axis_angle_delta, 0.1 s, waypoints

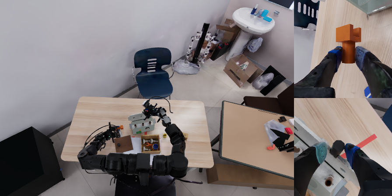R 446 33 196, 40 60 -69, 84 -54 2, 27. L 328 231 116, 69 -49 -54, -68 -18 -71, 17. Camera -161 -4 1321, 54 1 -84, 4 -100 1

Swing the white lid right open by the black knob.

right position: 0.5 -0.2 -0.3; rotation: -0.53 0.85 0.01 1.7; gripper: 2.5
left position: 0.0 0.1 0.0; rotation: 0.69 -0.69 -0.22 0.4; gripper: 0.0
